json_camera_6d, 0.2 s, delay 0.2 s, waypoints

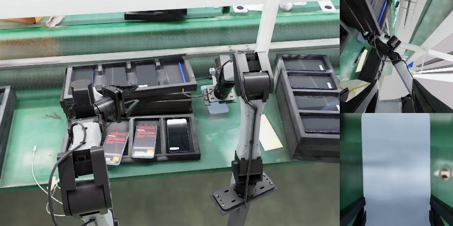R 187 -44 1431, -9 37 93, 98 -10 14, 77. L -112 -55 1084, 70 -37 61, -6 -88 -47, 45. Camera 991, 0 -72 -69
{"right": {"position": [0.187, -0.044, 1.431], "rotation": [-0.146, -0.925, 0.352, 0.985, -0.102, 0.140], "gripper": 0.077}, "left": {"position": [-0.112, -0.055, 1.084], "rotation": [-0.714, -0.292, 0.637, -0.059, -0.881, -0.470], "gripper": 0.045}}

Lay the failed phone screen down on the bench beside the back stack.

{"right": {"position": [0.193, -0.019, 1.437], "rotation": [-0.136, -0.904, 0.406, 0.989, -0.101, 0.106], "gripper": 0.050}, "left": {"position": [-0.111, -0.054, 1.084], "rotation": [-0.715, -0.294, 0.634, -0.057, -0.879, -0.473], "gripper": 0.045}}
